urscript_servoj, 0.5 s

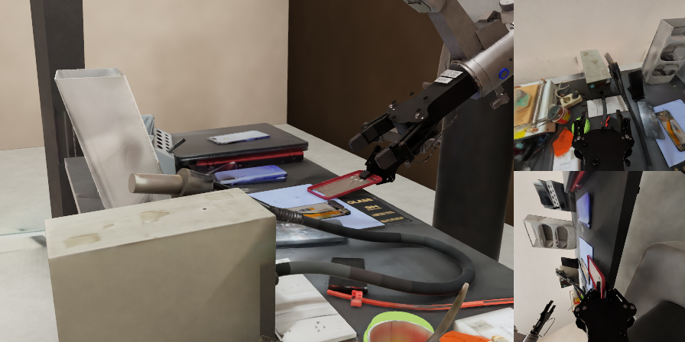R joints -43 11 -17 -62 95 -10 47, 113 -176 21, 88 20 -42, -42 -8 -91, 10. L joints 36 14 3 -120 -8 28 1, 365 236 213, 81 -10 -57, -14 -99 -2, 70. Camera 709 778 384, -33 -90 -30, -94 34 0
servoj([-0.7566, 0.1878, -0.2940, -1.0906, 1.6640, -0.1724, 0.8157]) # right
rq_move(220) # right
servoj([0.6307, 0.2426, 0.0516, -2.0937, -0.1407, 0.4900, 0.0255]) # left
rq_move(0) # left

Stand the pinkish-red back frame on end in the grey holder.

servoj([-0.9771, 0.2816, -0.2815, -1.6120, 1.6345, -0.2286, 0.4722]) # right
rq_move(255) # right
